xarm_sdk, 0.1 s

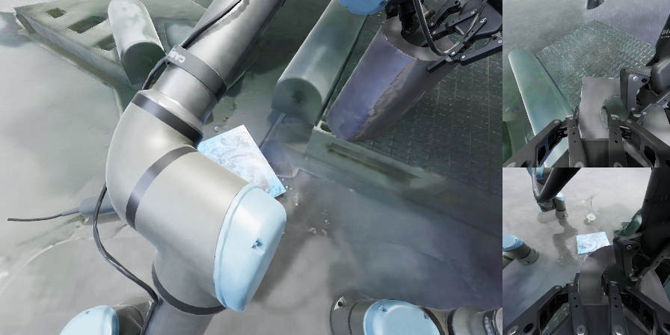R 498 -377 448, -10 60 -80, 95 30 11, 47. L 598 -349 458, 30 -48 -82, -91 -39 -11, 48. Camera 72 2 745, 49 -3 -87, -2 -100 2
right.set_servo_cartesian([497.5, -377.2, 448.0, 172.4, -36.7, 112.3])
right.set_gripper_position(458)
left.set_servo_cartesian([597.6, -349.3, 458.0, -172.6, -34.2, -70.8])
left.set_gripper_position(463)

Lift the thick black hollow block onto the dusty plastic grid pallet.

right.set_servo_cartesian([502.6, -374.5, 447.1, 173.9, -36.7, 112.0])
right.set_gripper_position(77)
left.set_servo_cartesian([603.1, -346.6, 458.2, -173.9, -34.6, -70.0])
left.set_gripper_position(72)
